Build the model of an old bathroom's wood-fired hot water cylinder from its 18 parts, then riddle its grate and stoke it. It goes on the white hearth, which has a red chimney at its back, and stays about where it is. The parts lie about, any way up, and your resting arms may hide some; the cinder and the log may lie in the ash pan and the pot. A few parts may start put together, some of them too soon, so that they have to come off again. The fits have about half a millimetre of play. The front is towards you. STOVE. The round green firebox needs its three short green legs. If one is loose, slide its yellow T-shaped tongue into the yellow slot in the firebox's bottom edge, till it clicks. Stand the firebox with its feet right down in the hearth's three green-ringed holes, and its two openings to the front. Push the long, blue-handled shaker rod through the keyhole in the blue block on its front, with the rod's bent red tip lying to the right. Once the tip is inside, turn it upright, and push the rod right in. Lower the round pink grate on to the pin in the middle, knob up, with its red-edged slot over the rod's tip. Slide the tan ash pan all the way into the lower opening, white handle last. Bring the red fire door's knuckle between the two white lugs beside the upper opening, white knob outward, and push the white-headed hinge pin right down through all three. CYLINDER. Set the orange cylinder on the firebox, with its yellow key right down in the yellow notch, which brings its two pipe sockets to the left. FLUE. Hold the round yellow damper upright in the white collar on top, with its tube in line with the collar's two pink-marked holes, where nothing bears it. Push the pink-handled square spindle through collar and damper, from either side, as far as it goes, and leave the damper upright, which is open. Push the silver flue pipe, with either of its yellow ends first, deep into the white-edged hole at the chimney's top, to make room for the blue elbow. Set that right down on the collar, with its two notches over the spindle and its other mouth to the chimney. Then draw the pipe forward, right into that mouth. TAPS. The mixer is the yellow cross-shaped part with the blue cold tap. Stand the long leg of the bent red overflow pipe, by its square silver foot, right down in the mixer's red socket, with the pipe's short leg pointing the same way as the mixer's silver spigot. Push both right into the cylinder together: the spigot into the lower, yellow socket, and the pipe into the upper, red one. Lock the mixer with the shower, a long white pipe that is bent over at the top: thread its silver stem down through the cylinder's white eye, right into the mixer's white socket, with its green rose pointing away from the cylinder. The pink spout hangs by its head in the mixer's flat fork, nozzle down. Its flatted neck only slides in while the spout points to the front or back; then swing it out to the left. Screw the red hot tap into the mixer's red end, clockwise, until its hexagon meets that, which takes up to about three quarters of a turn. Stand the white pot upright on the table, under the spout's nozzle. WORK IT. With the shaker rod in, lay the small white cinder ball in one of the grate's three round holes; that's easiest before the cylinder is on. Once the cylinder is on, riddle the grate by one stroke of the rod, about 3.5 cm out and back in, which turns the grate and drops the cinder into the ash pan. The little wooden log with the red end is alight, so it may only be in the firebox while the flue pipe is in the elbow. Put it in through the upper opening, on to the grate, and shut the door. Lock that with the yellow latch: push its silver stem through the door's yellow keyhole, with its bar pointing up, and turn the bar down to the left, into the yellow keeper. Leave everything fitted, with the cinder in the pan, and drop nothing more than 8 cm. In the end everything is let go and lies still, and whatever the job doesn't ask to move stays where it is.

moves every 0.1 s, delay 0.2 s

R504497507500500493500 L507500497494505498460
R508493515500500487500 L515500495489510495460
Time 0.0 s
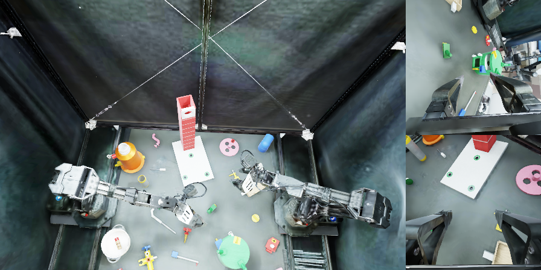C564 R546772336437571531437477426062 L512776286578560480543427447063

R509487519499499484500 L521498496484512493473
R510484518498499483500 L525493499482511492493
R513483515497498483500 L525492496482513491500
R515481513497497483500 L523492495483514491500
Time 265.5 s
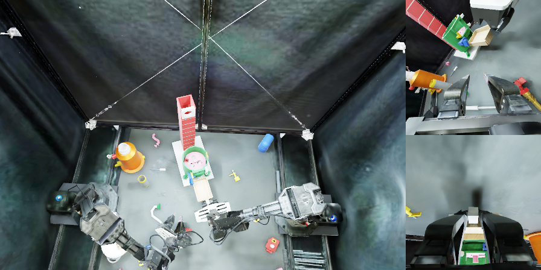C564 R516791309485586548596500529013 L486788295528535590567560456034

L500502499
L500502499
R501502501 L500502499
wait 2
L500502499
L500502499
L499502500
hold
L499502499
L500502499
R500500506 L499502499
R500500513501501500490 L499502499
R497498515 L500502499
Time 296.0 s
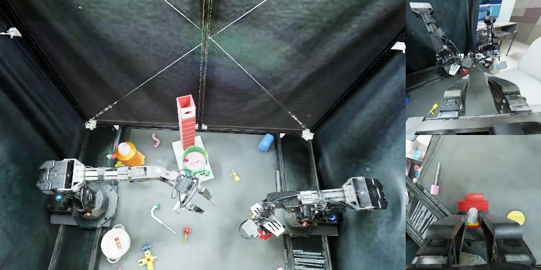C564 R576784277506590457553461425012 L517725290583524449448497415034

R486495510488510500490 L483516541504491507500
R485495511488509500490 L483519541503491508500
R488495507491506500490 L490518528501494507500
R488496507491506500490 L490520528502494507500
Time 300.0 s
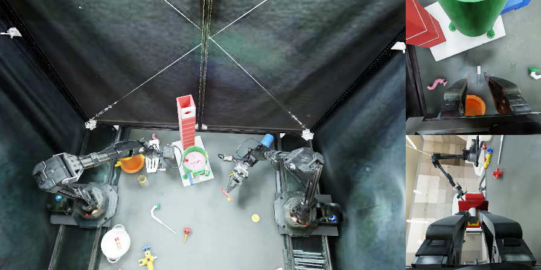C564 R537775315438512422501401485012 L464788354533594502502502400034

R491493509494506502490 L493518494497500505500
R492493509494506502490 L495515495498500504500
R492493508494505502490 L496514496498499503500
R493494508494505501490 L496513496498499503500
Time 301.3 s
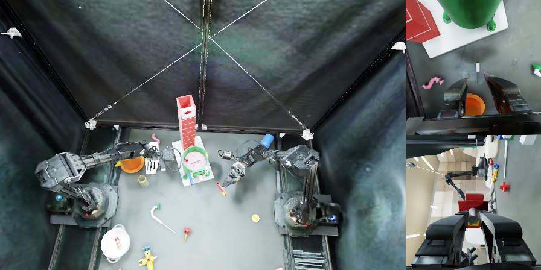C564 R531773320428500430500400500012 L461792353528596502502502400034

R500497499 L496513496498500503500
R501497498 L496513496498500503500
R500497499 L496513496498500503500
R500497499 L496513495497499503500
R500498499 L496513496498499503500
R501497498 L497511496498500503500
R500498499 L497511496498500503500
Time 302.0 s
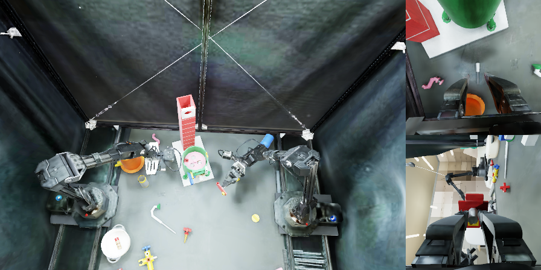C564 R531772321428500431500400500012 L461792353528596502502502400034

R500498499 L497510496498500503500
R500498499 L497510496
R500498499 L497509496
R500498499 L498510496
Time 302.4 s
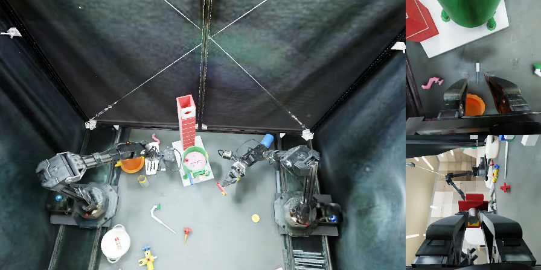C564 R531772321428500431500400500012 L461793352527596502501501400034

R500498499 L498510496
R501498498 L497509496
L497509496
L497509496
L497509496
L498509496
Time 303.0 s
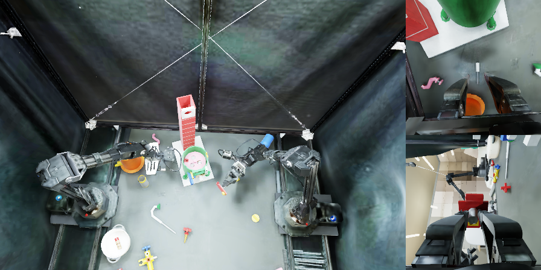C564 R531772320428500431501400500012 L461793352527596502501501400034

L498509497
L497509496
L500517495498502502500
L502525493498505502500
L503530493498505502500
L502529493498503503500
L500526494498502503500
L498521494498501502500
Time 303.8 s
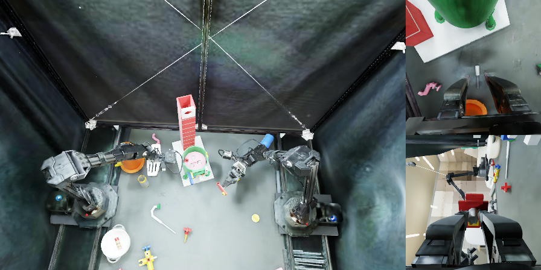C564 R532772320428500431501400499012 L462798352527596500497501400034

L498519495498501502500
L498519495498500502500
L498518495498500503500
L497517495498500503500
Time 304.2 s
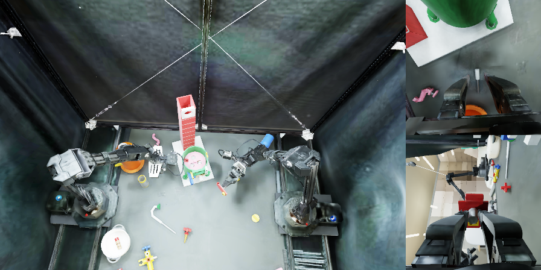C564 R532772320428500431501400499012 L464802352527596500496501400034

L497513496
L499508499499500501500
L499507498
L499507499
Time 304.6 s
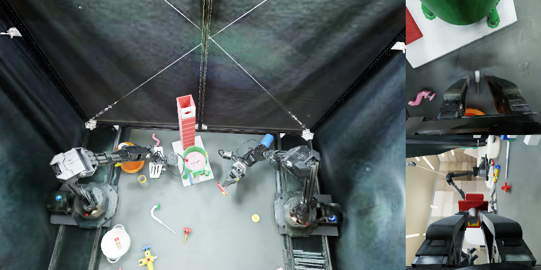C564 R532772320428500431501400499012 L464804351527596499496500400034

L498506499
L498506498
L497507498
L498507498
L498507498
L497507498
L498507499
L498507499
L497507498
L498507499
L498507498
L497507498
L497507498
L498506499
L496509498
L495511496498500503500
L494512496498500503500
L493513494498500504500
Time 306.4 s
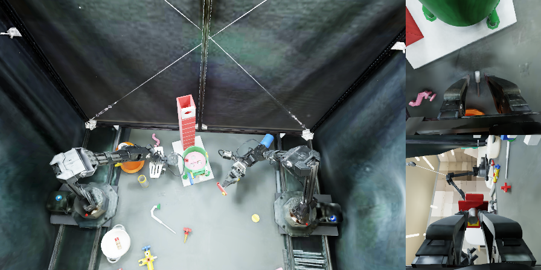C564 R532772320428500431501400499012 L464804352527596499496501400034

L493514494498499504500
L495511495498500503466
L497509497499500502466
L498507497499500502481
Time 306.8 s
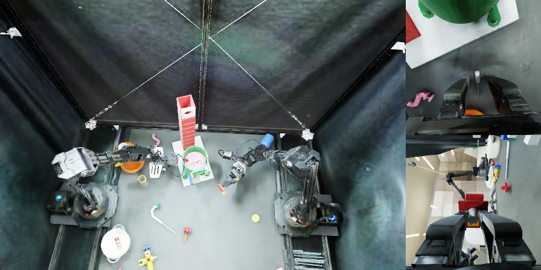C564 R532772320428500431501400499012 L464805351526597499496500400027

L497508497499500502491
L497508497498500502491
L497507497499500502491
L497508497
L497508497
L497508497
L497507497
L497508497
L497508497
L496508497
L497508497
L497508497
R499504507500495500490 L499493499499500501492
R499508513500491500490 L501478501500500500492
R498510516500489500490 L504469503501499498492
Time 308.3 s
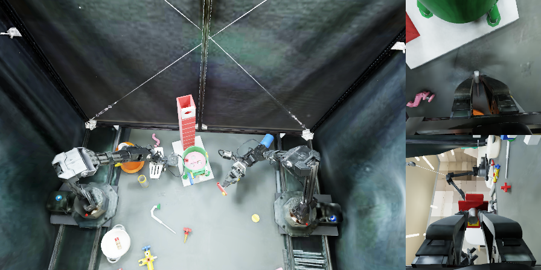C564 R532772320429500430501400499012 L463805351525597499496500400010

R496512519500488500490 L504464502502498498491
R493512520500486499490 L504462500501497498492
R494509517500488500490 L503471498
R490505515500492500490 L504470497501496499492
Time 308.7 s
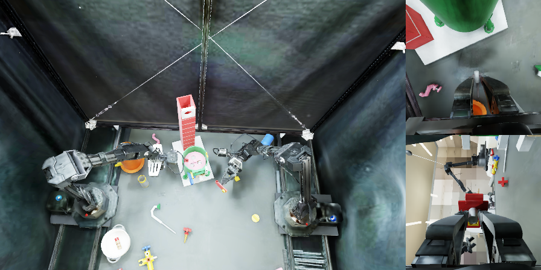C564 R531775325439499420501400500012 L464794351527596500497501400010

R487503514500494500490 L506466497501495498492
R484503514501495500490 L507463496501494497492
R488501509501497501490 L509462495501494497492
R494500505 L511461494502494497492
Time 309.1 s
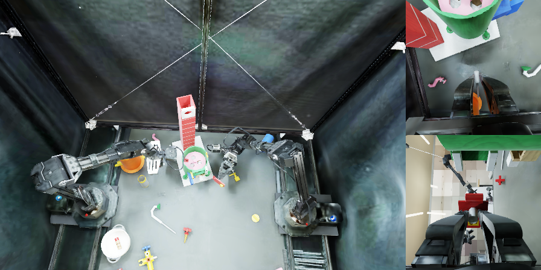C564 R528777330447499415501400500012 L465782350530595503503502400010

R497499502 L511462493502493497492
R498498502 L513463492502492496492
R498499501 L515464491502492496492
R498499502 L517465490502492496492
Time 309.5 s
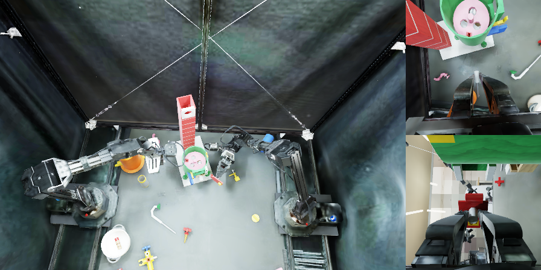C564 R527777332449499414501400500012 L467767348533594507512503401010

R497499502 L521468487502490495492
R498499501 L524470484503489494492
R498499502 L524475485503490494492
R498499502 L528485482503489494492
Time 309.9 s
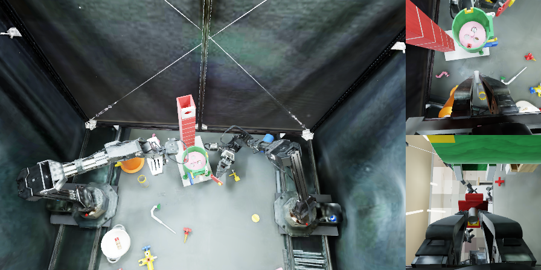C564 R527777332449499414501400500012 L472755344538592513525503403010

R498499501 L532492480503487494492
R498499502 L528498484503492496492
R498499502 L528508483504492497492
R498499502 L531514483503489496492
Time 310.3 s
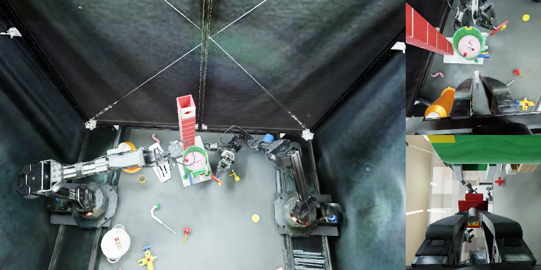C564 R527777332449499414501400500012 L480748337543588520539502408010

R498500502 L527513484503492496492
R498499502 L525519485504494497492
R498499501 L524527486504492497492
R498499502 L522530485503493498492
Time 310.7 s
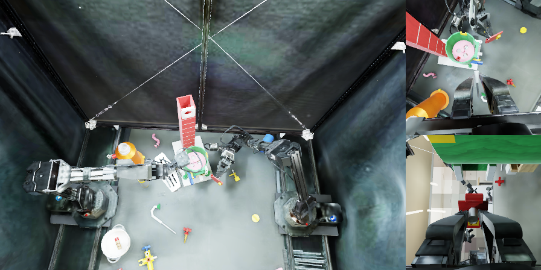C564 R527777332449499414501400500012 L489750330545585528551501414010

R498499502 L520535484503494499492
R498500502 L520539485504492499492
R498500501 L518539485504493499491
R498499502 L518541485504495499491
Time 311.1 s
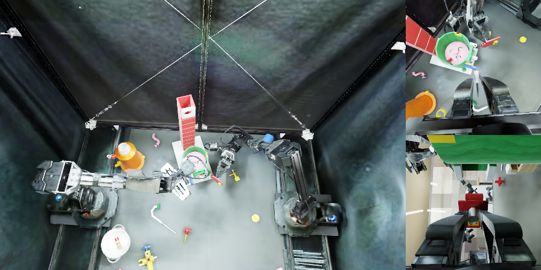C564 R527777332449499414501400500012 L495756325547582534560499420010

R498499501 L517542487504494498491
R498499501 L515543488503495499491
R498500501 L509532491503498501491
R498499502 L508527494503498501491
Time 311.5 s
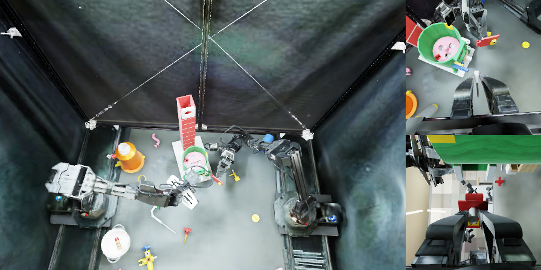C564 R527777332449499414501400500012 L503769320547579541569497428010

R498500501 L507526495503497500491
R498500502 L508525494502498499492
R498499502 L508520494502499499492
R498499501 L507518495
